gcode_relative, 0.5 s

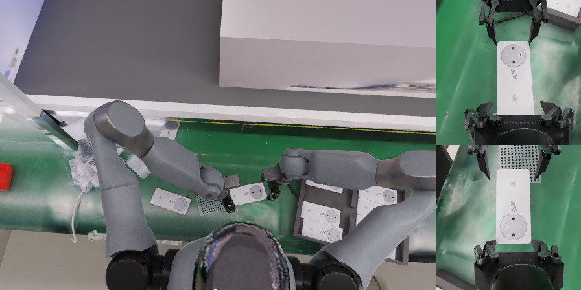R 321 -137 81, -6 20 -98, 96 27 0, 71. L 286 -14 80, 8 -31 -95, -97 -25 0, 94. Camera 15 35 1279, 38 2 -92, 6 -100 1

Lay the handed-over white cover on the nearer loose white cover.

T1 G91 G1 X-3.0 Y9.4 Z0.6 A-0.1 B0.0 C0.0 S56.2
T2 G91 G1 X1.2 Y-2.7 Z-0.8 A0.0 B0.0 C0.0 S94.2
